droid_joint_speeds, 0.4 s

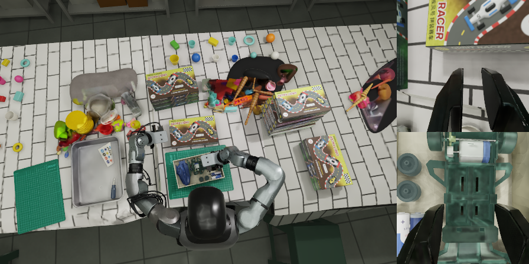R joints -103 -58 92 -12 56 25 44, 244 -19 27, -11 51 -86, 98 20 -1, 46. L joints -67 61 -33 32 -8 1 -71, 387 193 54, 40 -51 -76, -91 -13 -39, 17. Camera 73 41 1074, 30 -2 -95, -3 -100 1

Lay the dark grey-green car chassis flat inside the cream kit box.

[0.01, 0.01, 0.01, 0.01, -0.01, -0.03, -0.01, 0.25, 0.00, 0.00, 0.00, 0.00, 0.00, 0.00, 0.00, 0.79]
